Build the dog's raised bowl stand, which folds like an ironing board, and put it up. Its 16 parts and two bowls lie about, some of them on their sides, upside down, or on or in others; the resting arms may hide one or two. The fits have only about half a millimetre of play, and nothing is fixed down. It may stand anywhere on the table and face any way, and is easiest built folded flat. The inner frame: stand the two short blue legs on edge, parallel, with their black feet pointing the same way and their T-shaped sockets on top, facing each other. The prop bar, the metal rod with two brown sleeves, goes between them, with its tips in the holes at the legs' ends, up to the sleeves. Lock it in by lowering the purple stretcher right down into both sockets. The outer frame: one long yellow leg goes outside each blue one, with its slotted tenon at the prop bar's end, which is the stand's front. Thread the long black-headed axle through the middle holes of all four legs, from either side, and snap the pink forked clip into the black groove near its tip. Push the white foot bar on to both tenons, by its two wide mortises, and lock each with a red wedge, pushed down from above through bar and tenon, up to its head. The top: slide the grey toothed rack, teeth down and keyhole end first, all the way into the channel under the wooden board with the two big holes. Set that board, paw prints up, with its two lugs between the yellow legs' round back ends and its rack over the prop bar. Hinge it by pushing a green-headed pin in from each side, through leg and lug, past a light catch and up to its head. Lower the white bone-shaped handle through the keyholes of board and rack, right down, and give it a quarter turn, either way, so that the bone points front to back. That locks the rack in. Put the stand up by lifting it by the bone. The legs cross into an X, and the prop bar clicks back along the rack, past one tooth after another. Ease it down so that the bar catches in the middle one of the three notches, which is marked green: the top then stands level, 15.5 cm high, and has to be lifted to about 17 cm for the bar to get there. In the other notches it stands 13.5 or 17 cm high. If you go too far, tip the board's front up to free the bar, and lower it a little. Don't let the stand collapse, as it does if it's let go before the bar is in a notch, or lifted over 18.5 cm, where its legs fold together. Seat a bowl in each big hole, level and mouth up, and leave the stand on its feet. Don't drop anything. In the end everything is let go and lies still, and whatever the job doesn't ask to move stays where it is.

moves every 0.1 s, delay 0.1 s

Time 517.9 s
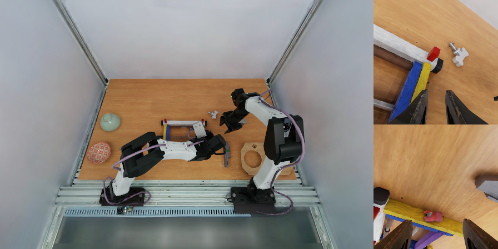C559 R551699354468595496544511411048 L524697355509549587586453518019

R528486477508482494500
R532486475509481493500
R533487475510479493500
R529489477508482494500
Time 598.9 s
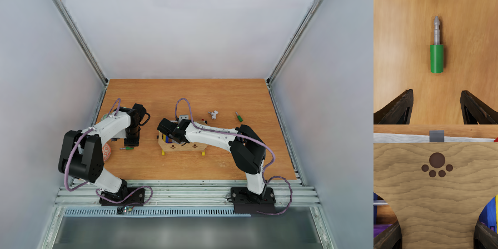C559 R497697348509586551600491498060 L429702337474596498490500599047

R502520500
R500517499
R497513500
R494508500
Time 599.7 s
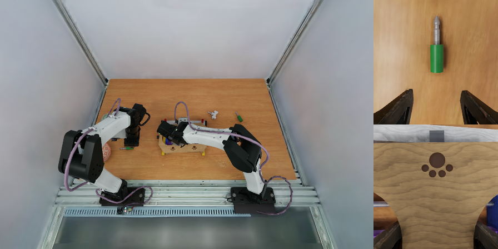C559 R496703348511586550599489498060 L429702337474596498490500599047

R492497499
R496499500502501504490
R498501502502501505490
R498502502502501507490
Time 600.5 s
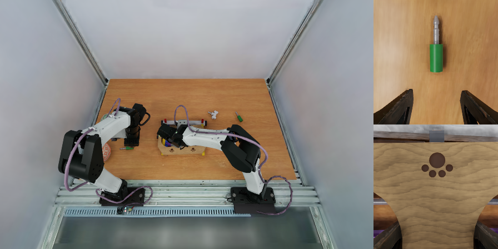C559 R495707347507587549600492498060 L429702337474597498490500599047

R499494504503500509490
R500495504503500507490
R501496504503500505490
R502497504503500504490
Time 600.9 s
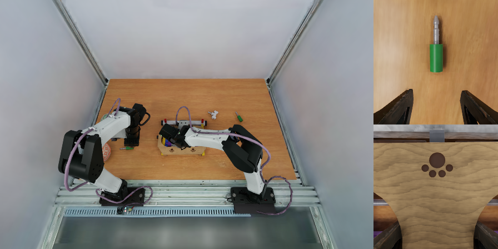C559 R495708347503587550600497498060 L429702337474597498490500599047

R503498505503500503490
R503498504502500503490
R503498504503501503490
R503498504503501503490
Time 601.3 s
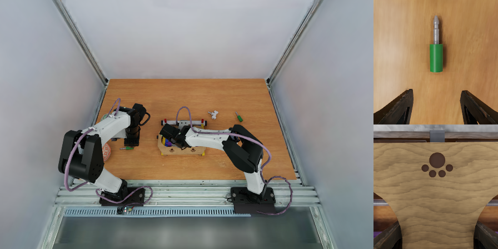C559 R495709348503587549600498498060 L429702337474597498490500599047

R503498504503501503490
R503498504503501503490
R503498504503501503490
R503497504502501502490
R502497504
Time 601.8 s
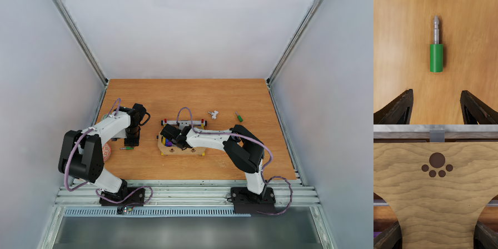C559 R495709348501586551600500498060 L429702337474597498490500599047

R502497504
R501497503
R501497502
R500497501
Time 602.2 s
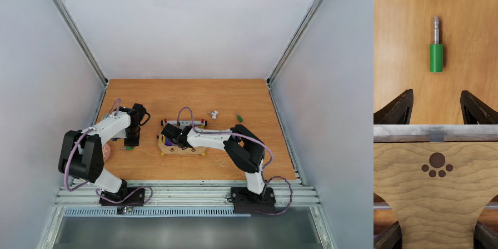C559 R496709348501586551600500497060 L429702337474597498490500599047

R500498500
R500498500
R500498500
R499498500
hold
hold
hold
hold
R499500498
R498501497
R498501497
R499501497
R499501498
R499501498
R499501498
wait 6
R500502499
R500502499
R501503499
R501504499
R501504499
R500503499
R500503499
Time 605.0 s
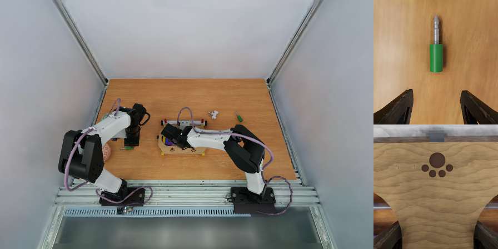C559 R496708348501586552600500497060 L429702337474597498490500599047

R501504499
R501503499
R500503499
R501503499
R501503499
R501503499
R501504499
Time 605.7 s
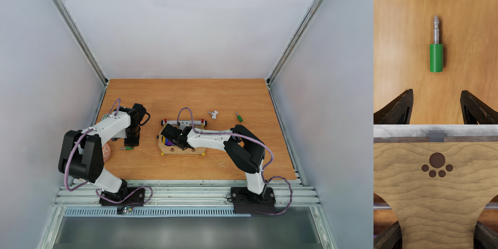C559 R496708348501585552600500497060 L429702337474597498490500599047

R501504499
R500504499499499500533
R500504499499499500533
R500503499499499500531
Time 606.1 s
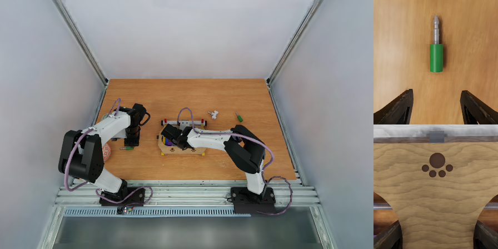C559 R496709348501585552600501497090 L429702337474597498490500599047

R500501500
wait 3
R500490499
R500479499
R502466500499500499486
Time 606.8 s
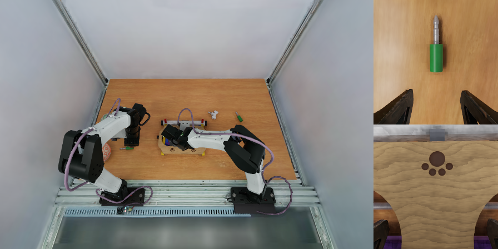C559 R496709348501586552600500497092 L429702337474597498490500599047

R504454503500500500486
R517458507502499501476
R533468511503497501485
R544481513503496500490
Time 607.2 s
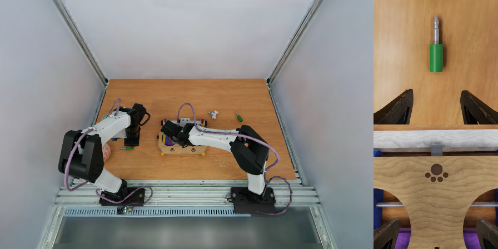C559 R497700349500585552600502497069 L429702337474597498490500599047

R549494514502494498484
R543499515503492499485
R538500517505490500490
R525498514505491501500
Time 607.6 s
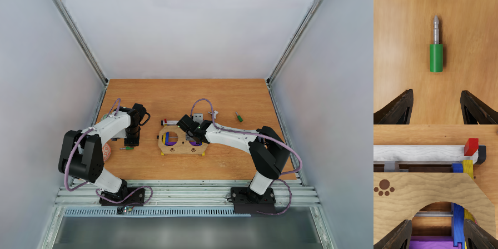C559 R516699352501585553600499499049 L429702337474597498490500599047

R523496515506491502500
R524495516506491503500
R533499517506490502500
R527496516505492502500
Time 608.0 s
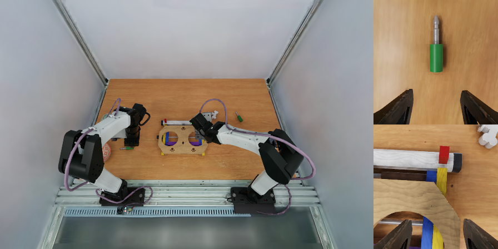C559 R527701356499584555600499504049 L429702337474597498490500599047

R524495516506491502500
R523496516507490503500
R532499516507489502500
R526497515506491502500
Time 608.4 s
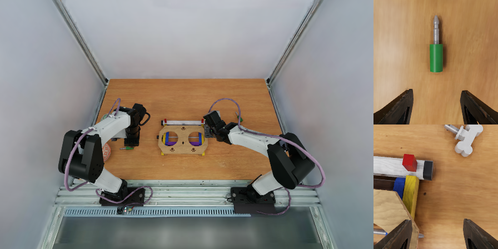C559 R538702359496582557600500507049 L429702337474597498490500599047

R523495517507490502500
R523495517507488502500
R531498517507488502500
R526497514507490501500
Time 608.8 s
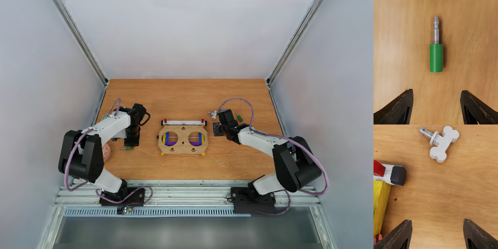C559 R547703362493581559599501511049 L429702337474597498490500599047

R522495515508489501500
R522495516508488502500
R530496518508488502500
R526496515508490501500
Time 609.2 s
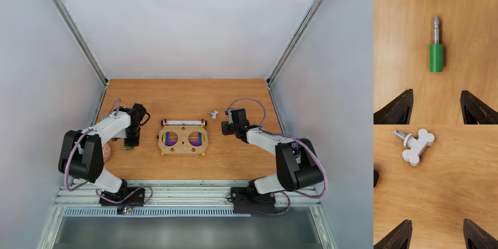C559 R561704366490579561599501515049 L429702337474597498490500599047

R523498514507488501500
R522501514507487501500
R529503515506487501500
R525504513505489500500
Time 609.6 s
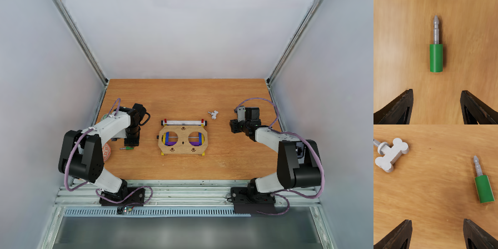C559 R572704370487576564598501519049 L429702337474597498490500599047

R518502513505488501500
R512498515507488501500
R512495517507489501500
R513493518508491501500
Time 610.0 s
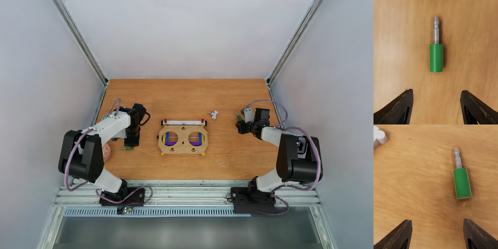C559 R578707369483576562597502524049 L429702337474597498490500599047

R509490519508492500500
R507490517508493501500
R506491516507493501500
R506491515506494501500
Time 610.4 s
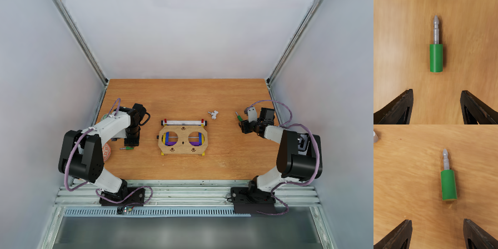C559 R582707371481575564596501528049 L429702337474597498490500599047

R507492515506494500500
R506492515506494500500
R504493513505495501500
R502493512505495501500
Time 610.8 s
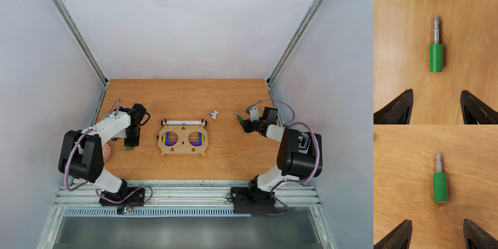C559 R585707372480574564596501529049 L429702337474597498490500599047

R500493511505496501500
R499493511505496501500
R499493511504496501500
R499493511504497501500
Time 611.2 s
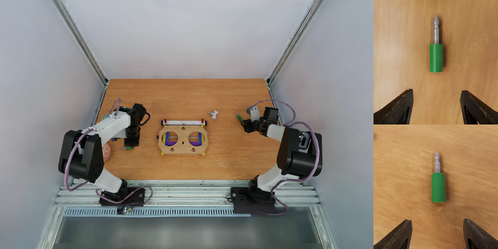C559 R585707373479574564595501530049 L429702337474597498490500599047

R500493509504497501500
R500495506503498500500
R500497503
hold
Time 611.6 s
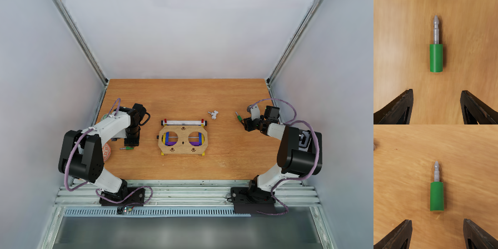C559 R585705375477571566594500533049 L429702337474597498490500599047

hold
hold
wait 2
R496510507 L496512500
R492516514 L493521500
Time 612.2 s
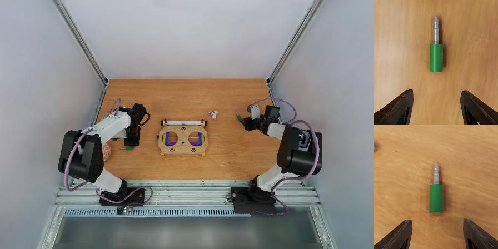C559 R585705376477571567594500533049 L429702337474597498490500599047

R492518516 L492524500
R491516516 L490527498499499500500
R494509516502503500500 L491524499
R496507517502504500500 L492522500
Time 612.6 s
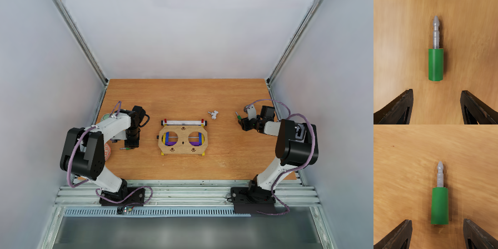C559 R583712379475572565594501535049 L428707338474597497489500599047

R497506514501504500500 L494519499
R498505511501503500500 L495516499
R498505509501503500500 L495515498
R498505508500503500500 L494514497
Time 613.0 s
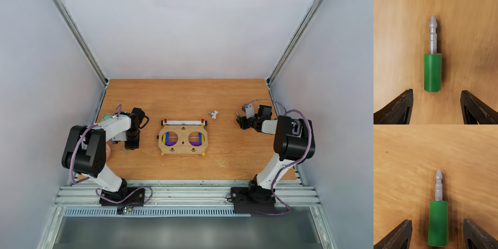C559 R582714383475571566594500535049 L427712338474597498488499599047

R497506508 L494515496
R497506508 L494515496
R497504506 L495513495
R498503504 L496509496
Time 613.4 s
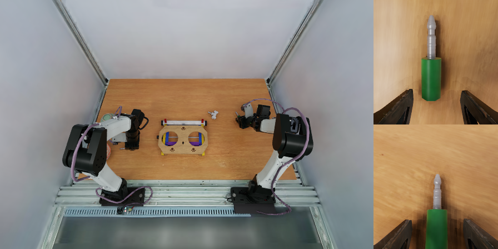C559 R581716385475571566594500535049 L426715338474597498488499599047

R499501502 L496506496
R499501501 L496505495
L496505495
L496505495
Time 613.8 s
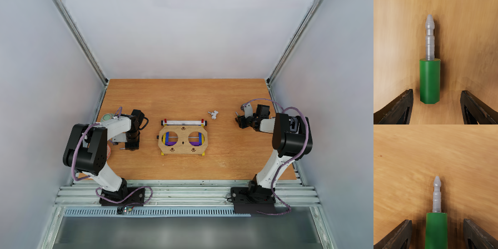C559 R581716385476571567594500534049 L426715338475597498488499599047

L497505495
L498503497
L499501499
hold
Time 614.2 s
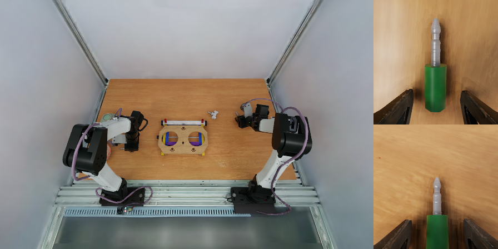C559 R581716386477571567595500532049 L425716337474597497489500599047

hold
hold
R500501499500500500460 L500500500500500500460
R500501499500500500460 L500500500500500500460
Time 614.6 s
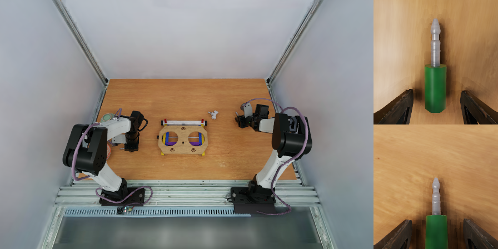C559 R581716386477571567595500532041 L425716337474597497489500599040

R500501499500500500467 L500500500500500500468
R499501499500500500484 L500500500500500500484
R499502499500499500484 L500500500500500500484
R499501499500499500484 L500500500500500500484
